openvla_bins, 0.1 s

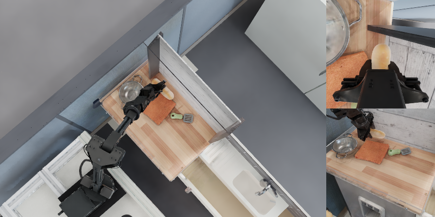R -9 -74 1388, 38 -31 87, 56 -67 -48, 28. Camera 1411, 1 -16 -99

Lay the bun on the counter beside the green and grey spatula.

127 128 128 128 128 128 0
